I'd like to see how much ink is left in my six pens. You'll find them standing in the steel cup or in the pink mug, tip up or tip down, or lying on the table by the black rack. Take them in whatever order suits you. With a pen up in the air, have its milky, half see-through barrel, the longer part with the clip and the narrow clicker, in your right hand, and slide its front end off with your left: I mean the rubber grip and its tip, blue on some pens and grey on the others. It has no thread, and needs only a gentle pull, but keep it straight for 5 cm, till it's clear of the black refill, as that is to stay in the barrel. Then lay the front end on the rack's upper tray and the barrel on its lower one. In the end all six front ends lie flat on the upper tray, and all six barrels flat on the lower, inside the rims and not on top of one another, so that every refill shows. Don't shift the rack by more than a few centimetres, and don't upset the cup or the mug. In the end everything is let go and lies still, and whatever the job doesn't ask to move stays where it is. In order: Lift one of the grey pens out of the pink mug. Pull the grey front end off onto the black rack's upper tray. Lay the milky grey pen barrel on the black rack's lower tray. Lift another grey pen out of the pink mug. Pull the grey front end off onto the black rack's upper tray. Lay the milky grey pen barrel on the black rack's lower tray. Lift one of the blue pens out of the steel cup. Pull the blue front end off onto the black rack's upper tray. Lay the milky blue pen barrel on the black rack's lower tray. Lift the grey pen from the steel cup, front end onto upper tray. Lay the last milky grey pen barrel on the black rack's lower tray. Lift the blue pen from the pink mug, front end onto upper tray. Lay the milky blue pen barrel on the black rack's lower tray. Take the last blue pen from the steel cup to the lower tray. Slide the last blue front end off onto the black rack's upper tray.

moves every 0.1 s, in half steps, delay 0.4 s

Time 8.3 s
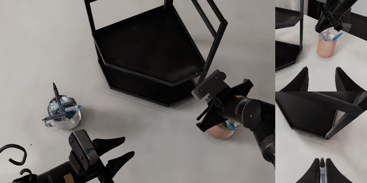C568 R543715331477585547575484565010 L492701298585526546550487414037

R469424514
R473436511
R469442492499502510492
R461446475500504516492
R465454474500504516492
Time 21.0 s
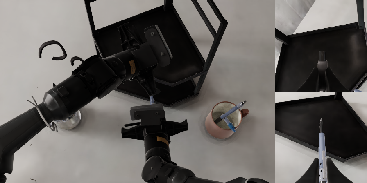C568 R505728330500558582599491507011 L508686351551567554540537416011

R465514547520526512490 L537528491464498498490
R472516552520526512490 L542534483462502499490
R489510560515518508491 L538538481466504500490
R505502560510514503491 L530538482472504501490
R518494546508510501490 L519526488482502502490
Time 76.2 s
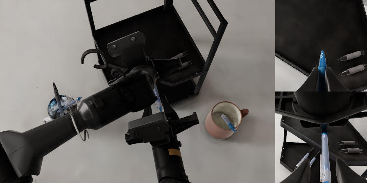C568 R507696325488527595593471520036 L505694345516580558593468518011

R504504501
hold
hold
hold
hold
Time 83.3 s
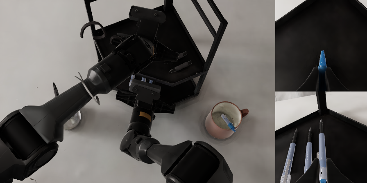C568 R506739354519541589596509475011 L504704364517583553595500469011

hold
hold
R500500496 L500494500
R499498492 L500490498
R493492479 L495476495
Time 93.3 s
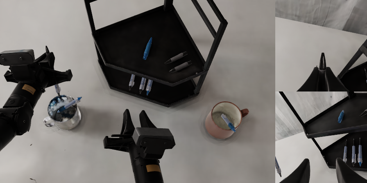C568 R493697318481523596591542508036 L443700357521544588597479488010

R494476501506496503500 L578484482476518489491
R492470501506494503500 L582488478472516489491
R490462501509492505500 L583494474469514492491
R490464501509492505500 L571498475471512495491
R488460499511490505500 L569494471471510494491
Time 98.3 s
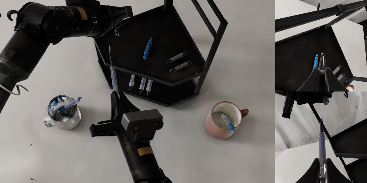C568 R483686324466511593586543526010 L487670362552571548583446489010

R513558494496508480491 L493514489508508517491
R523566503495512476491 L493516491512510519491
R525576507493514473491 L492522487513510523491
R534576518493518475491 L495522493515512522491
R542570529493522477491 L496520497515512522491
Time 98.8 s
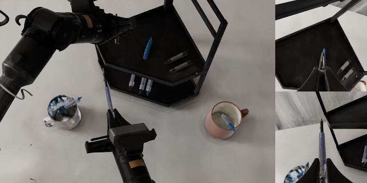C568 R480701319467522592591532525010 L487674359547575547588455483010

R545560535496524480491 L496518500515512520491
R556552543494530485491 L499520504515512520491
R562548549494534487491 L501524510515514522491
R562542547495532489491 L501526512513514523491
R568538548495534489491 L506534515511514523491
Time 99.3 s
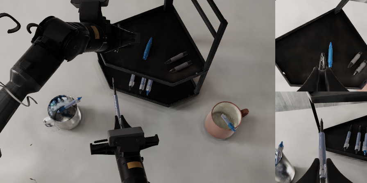C568 R485718321480533592597517515010 L487679356540579547591468475010

R572534547495536491491 L510538517509516525491
R566528542495534493491 L510534517509514521491
R564526546495530495491 L514534518505516522491
R565524552496530497491 L521534520503516524491
R556520560498522498491 L522536513499516524491
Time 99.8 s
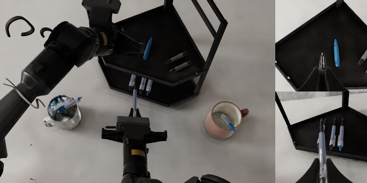C568 R495729330501539592599509495010 L488685357534581548592482465010

R541514557498512498491 L517536506495512523491
R525508539 L506526503496508517491
R514506535 L503524506498506512491
R510506531 L501524508499504508491
R510506529 L499522508501504506491
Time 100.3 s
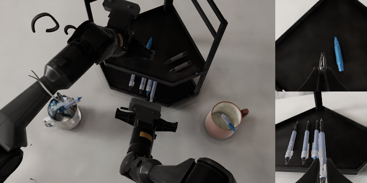C568 R507735341520542589597506476010 L493693359528585544589494455010

R509506525 L499520508503502506491
R509506521 L499518510
R506506519 L499520510
R506504515 L497518510
R506506513 L495520509
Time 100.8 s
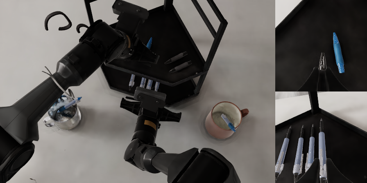C568 R509736347521543588596506474010 L494698359524588541588497453010

R508506513 L497520506
R508508513 L495522507
R505504509 L495516507
R505502505 L495510507
R502500504 L495506507
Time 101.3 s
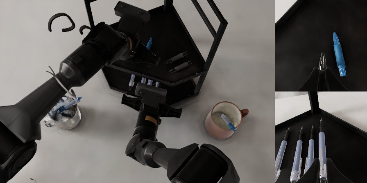C568 R510738351520543588597506475010 L495701360524588541588498452010

R504498503 L495504507
R504498503 L495504507
R504498501 L497504504
R504498501 L497504504
hold
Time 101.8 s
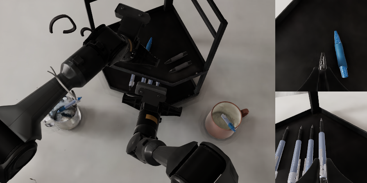C568 R510739352520543588597505475010 L495703360524588541588499452010

hold
hold
hold
hold
R500498500500500500514 L500500500498500500514
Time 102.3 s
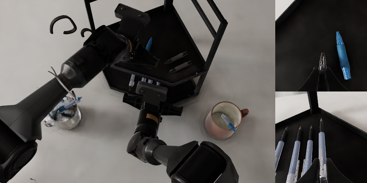C568 R511739352521543588597505475010 L494704361523588542588500452010

R500498500500500500514 L500500500500500500514
R500498500500500500511 L500498498500500500510
hold
hold
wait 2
R500498496 L500494498
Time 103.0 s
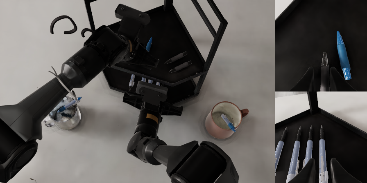C568 R511739352521543588597505475023 L494704361523588542588500452023

R497496494 L500490498
R493492479 L497474494
R489488463 L495458493
R484482439 L495452491
R483474426502500500500 L495452491
R489476443 L497464492
R494464448506496503500 L499478494
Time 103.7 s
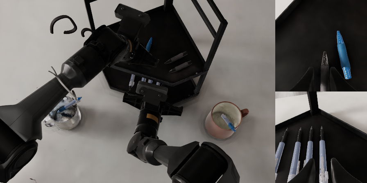C568 R510738351520543588597506475023 L494703361522588541588500452023

R493450446509490505500 L501484496
R493446446511488505500 L501488496
R494438448513482506500 L510484497503506496500
R496434448513478506500 L516480498507508493500
R500430448515476506500 L522478499511510493500
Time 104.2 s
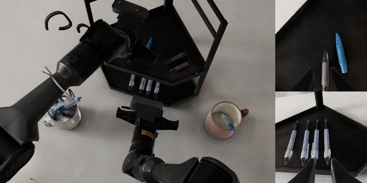C568 R506733339516543589597507478023 L493697360522588542588500453023

R503430445515474506500 L536476496515514488500
R509430444517472504500 L545474492518518486500
R511432444516474502500 L549472490520520485500
R513432446518474502500 L557472485522522483500
R517432445520472502500 L562474478524524481500
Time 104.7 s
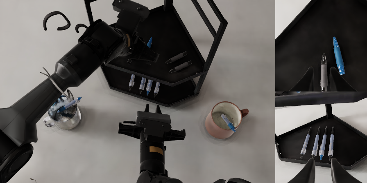C568 R506720328501538593599513493023 L495695360525586544587500451023

R518440451518474500500 L560476477522522483500
R516436454522474499500 L565480468520526481500
R514432452526474499500 L572484459520528481500
R511442460522478497500 L560486462518524484500
R508440467524480497500 L561494454516524484500
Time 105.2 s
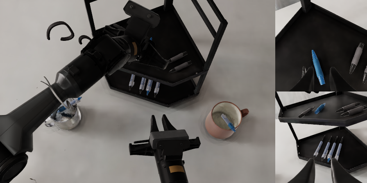C568 R509707317482528594598516514023 L504692358539576551580500440023

R506436469526480497500 L562500446516526484500
R502440469526482497500 L564502444516526484500
R501438472528484499500 L563508440516526486500
R499434474528484499500 L561512438514524486500
R499428474530486500500 L559516436515524488500
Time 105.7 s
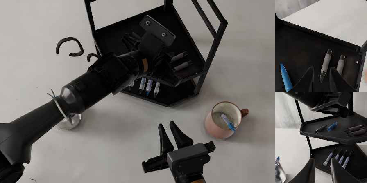C568 R512693309466514593594515532023 L516692351555566552569500427023

R497420474531488502500 L556520435517524488500
R497420476531488502500 L554526435517524490500
R497418476531490502500 L552532435517524492500
R495412476531492504500 L549538440520522496500
R497408478531494504500 L545540442522520497500
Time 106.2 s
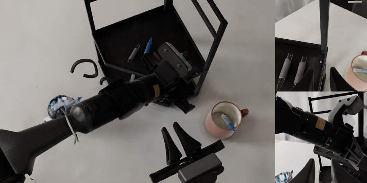C568 R512679304456496590589509545023 L528696339568556546555503416023

R497410478529494506500 L542538446522518497500
R499410478529494506500 L538536449524516497500
R501410478529496506500 L536534451526514497500
R502428482523498503500 L530528462524512497500
R500444486518500502500 L528526466526510499500
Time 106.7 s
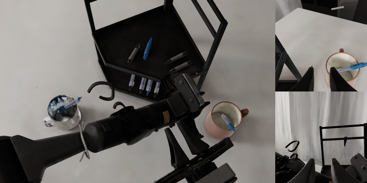C568 R512662299451476584586503551023 L538703326578548540540511409023

R501458490514500500500 L526526469528508499500
R499470494508500501500 L519520475522506499500
R498482496 L517520478522506499500
R498490498 L516518480522504499500
R498494498 L514516482520504500500
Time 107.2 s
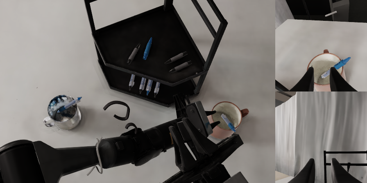C568 R513647296451461578585498553023 L544710317583540539530527408023

R498496500 L512516484520502500500
R496496500 L510514487518502500500
R496496500 L509512489518500500500
R496498500 L507510491514500500500
L505510491514500500500
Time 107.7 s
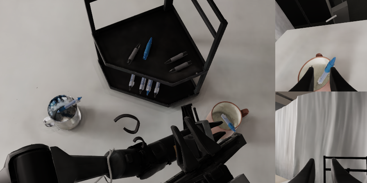C568 R513644295451458577585497553023 L548713312585534540525541412023

L507510489516500500500
L507512489518500500500
L503510492512500501500
L502506498506498499500
L500504500
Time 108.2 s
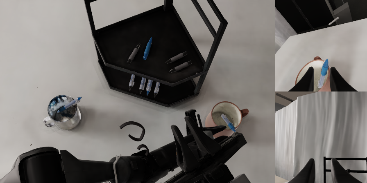C568 R513644295451458576585497553023 L550715310586529542524550417023

hold
hold
hold
hold
hold
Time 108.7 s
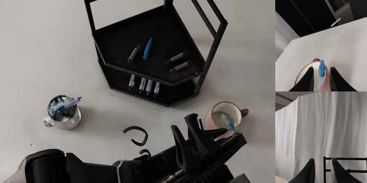C568 R513644295451458576585497553023 L551716309586527543523555420023

hold
hold
hold
L507508509500500502509
L516516516500498504509
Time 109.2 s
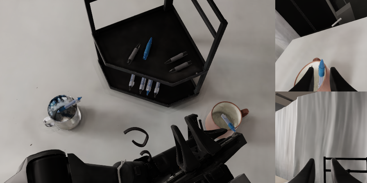C568 R513644295451458576585497553023 L551716309586526544524556420023

L525518523
L526514527
L523514523
L515508520
L512506519
L512506517
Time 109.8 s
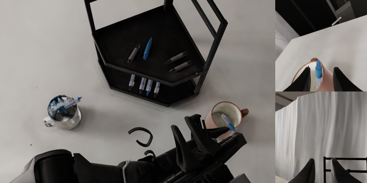C568 R513644295451458576585497553023 L554719310585527545523556421031

L514506516
L514506516
L514506514
L512504515
L509502511
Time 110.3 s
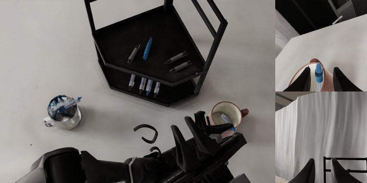C568 R513644295451458576585497553023 L556721313585527545524556421031

L505498507
L503496506
L503496506
L503496506
L503496506
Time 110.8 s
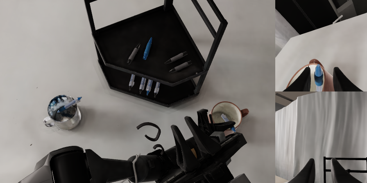C568 R513644295451458576585497553023 L558723315585528545524556421031

L502498502
L502498500
hold
hold
R500500500500500500514 L500500500500500500469
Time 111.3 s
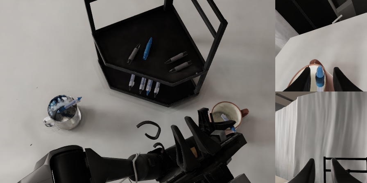C568 R513644295451458576585497553023 L559723316585528545523556421031

R500500498500498500514 L500500500500500500469
R495496495500496500506 L500500500500500500484
R491494491500492500500 L500502500500500502490
R486490482500488500500 L500500498500500502490
R483484474500482502500 L500498498500500502490
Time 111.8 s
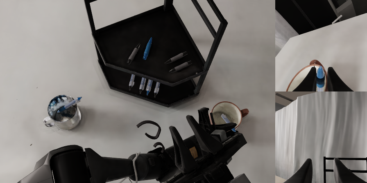C568 R513644295451458576585497553033 L559722316585528545524556421014

R484482468500478502500 L499484494
R484482466500478502500 L499472490
R485484464500478500500 L497446478
R487488463500478500500 L498426464
R493492475500484500500 L496442468
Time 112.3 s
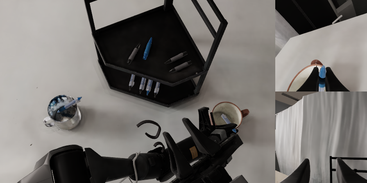C568 R511643293447459574582497557036 L559722316585528545524556421011

R493496475500484500500 L496444466
R495498472500484500500 L493444463
R495498474500486500500 L492448465
R497512474500486496500 L492438465498498500491
R497524472499484492500 L490430467496498500491
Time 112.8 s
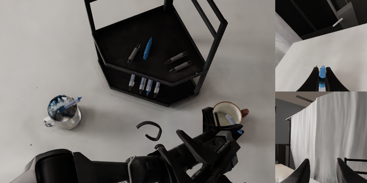C568 R508640286436459565572497569036 L559712312585528545524556421011

R497524478499488494500 L491446477
R499538488499494490500 L487450506488496498491
R503550496499498490500 L478452535479494493491
R505554505499502488500 L469460556471492492491
R505552511499506490500 L459464576467488490491
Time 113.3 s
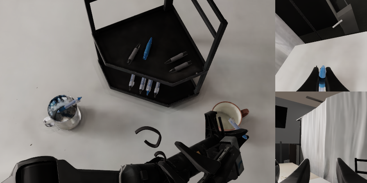C568 R508641281429460558565496576036 L558700306584529545524556420011

R506544513499508492500 L461472573469488490491
R506540519501510492500 L456474568467488490491
R510538529501514494500 L452474564465488490491
R507534527501512494500 L458474550471490492491
R507534527501514494500 L453474546469490490491
